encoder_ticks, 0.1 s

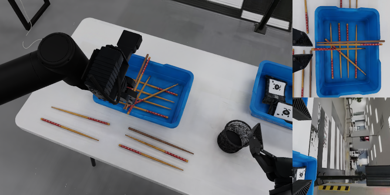R joints 19 -8 -2 -124 -11 14 13, 503 -184 225, 95 30 -5, 30 -95 -5, 107. L joints -51 60 -50 -116 150 43 89, 416 228 196, 26 0 -97, 3 -100 1, 18. Camera 136 43 835, 42 18 -89, 40 -92 0
2259,1952,2023,636,1918,2206,2196,107,1469,2728,1474,732,3756,2533,3060,18

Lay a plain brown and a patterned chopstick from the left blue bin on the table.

2259,1952,2023,636,1918,2206,2196,107,1458,2722,1472,750,3761,2545,3062,17
